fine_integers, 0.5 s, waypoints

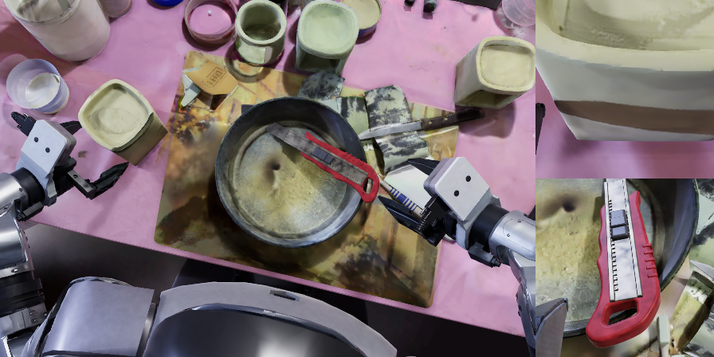R 214 -123 138, 35 71 -61, 89 -45 -1, 55. L 184 280 62, 69 -40 -60, -49 -87 1, 81. Camera 82 14 729, 16 4 -99, 23 -97 0
21361,-12307,13751,-21061,-12824,-10192,5521,18389,28034,6168,25348,-6619,12578,8140

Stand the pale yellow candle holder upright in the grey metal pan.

21350,-12351,13824,-21061,-12846,-10215,5598,20767,26560,4010,25469,-6509,12549,8140
